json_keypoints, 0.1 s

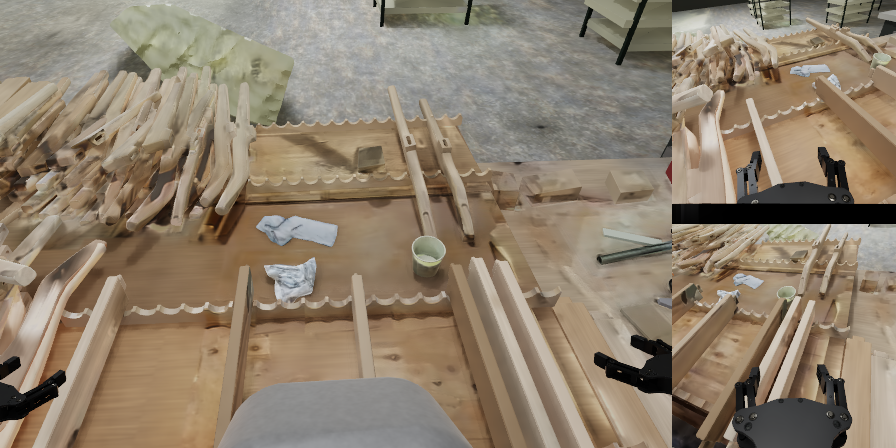R 315 -399 229, 82 39 -41, 39 -91 -9, 71. L 322 428 219, 89 -29 -35, -31 -95 0, 71. Camera -45 20 790, 76 -3 -65, -4 -100 0
{"right": {"points": [216.0, -446.4, 277.8, 296.8, -357.4, 232.5, 332.7, -440.9, 224.6]}, "left": {"points": [215.6, 462.9, 261.4, 308.3, 384.9, 218.9, 336.5, 471.6, 219.3]}}

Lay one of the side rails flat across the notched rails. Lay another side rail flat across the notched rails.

{"right": {"points": [258.7, -409.8, 236.2, 343.3, -319.0, 207.9, 378.5, -395.5, 195.4]}, "left": {"points": [261.8, 435.2, 210.9, 363.1, 361.5, 189.6, 386.4, 441.7, 186.7]}}
